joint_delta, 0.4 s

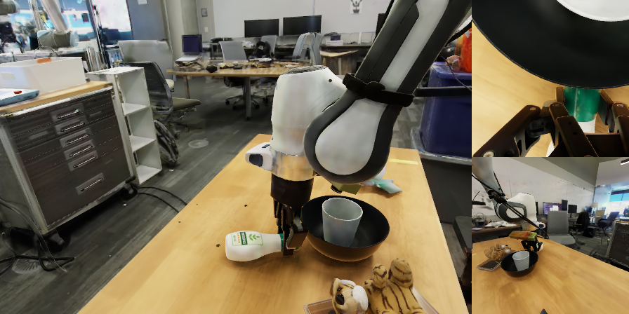R joints -2 28 1 -129 2 161 -36, 547 0 23, 5 3 -100, -56 83 0, 33. Camera 425 440 433, 41 -81 -42, -90 -43 -5

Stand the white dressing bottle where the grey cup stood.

R529428482550443344550467
